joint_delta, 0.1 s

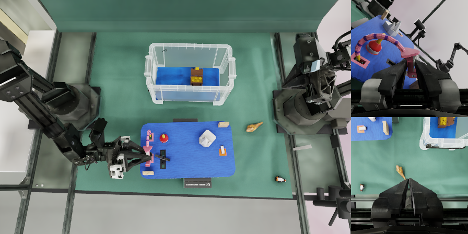R joints 16 -46 25 -6 86 14, -28 -272 311, 0 43 -91, 100 1 0, 0. L joints -59 5 49 -66 -73 -11, -214 125 202, 5 -100 -1, -72 -5 69, 11. Camera -302 24 873, 30 2 -95, 2 -100 -1

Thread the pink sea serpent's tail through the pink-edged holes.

L496515494499494494489
